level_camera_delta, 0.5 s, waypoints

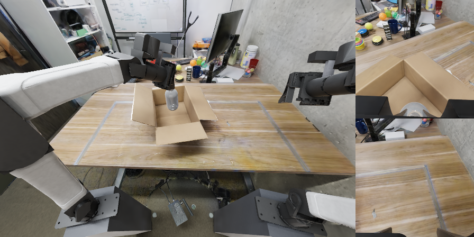R 448 304 367, 17 65 75, 98 -2 -21, 74. L -36 293 474, 48 51 71, 83 0 -56, 21. Camera 542, -1 73 69, 100 1 0

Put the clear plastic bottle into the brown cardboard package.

R500500500500500500500 L508598504493498504479
